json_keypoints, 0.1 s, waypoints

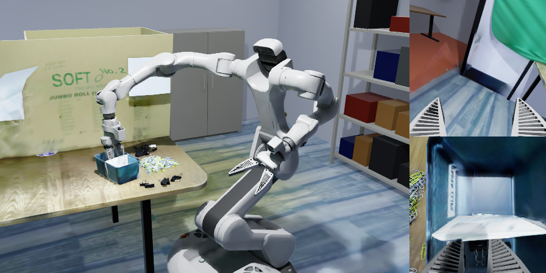R 415 -415 37, -3 9 -100, 99 14 -1, 37. L 212 266 156, 93 2 -38, 14 -94 30, 119. Base. Camera 1108 1216 816, -56 -75 -34, -80 60 0
{"right": {"points": [418.1, -425.8, 156.4, 386.4, -418.8, 37.4, 443.3, -410.9, 36.5]}, "left": {"points": [101.2, 263.6, 201.0, 222.5, 200.6, 177.2, 202.4, 331.5, 134.9]}, "base": [0.0, 0.0, 0.000]}

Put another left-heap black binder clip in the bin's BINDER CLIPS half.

{"right": {"points": [422.4, -423.9, 159.3, 390.5, -417.2, 40.2, 448.0, -409.1, 39.4]}, "left": {"points": [101.1, 263.5, 201.0, 222.4, 200.5, 177.2, 202.3, 331.4, 134.8]}, "base": [-0.3, -0.3, 0.000]}
